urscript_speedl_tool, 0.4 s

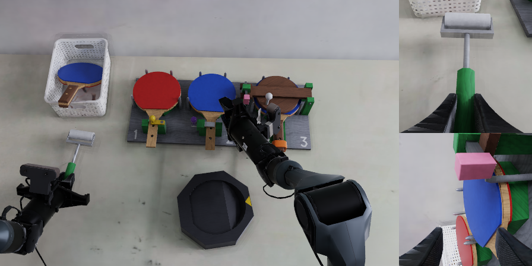R 68 852 510, -43 30 85, 13 95 -28, 48. L -323 893 341, 12 61 78, 99 0 -16, 18. Camera 946, 0 89 46, 100 0 0

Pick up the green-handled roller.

speedl(in_tool([0.005, -0.019, -0.086, -0.24, 0.08, -0.15]), a=5) # right
rq_move(129) # right
speedl(in_tool([0.071, 0.060, -0.026, -0.06, -0.15, -0.01]), a=5) # left
rq_move(255) # left
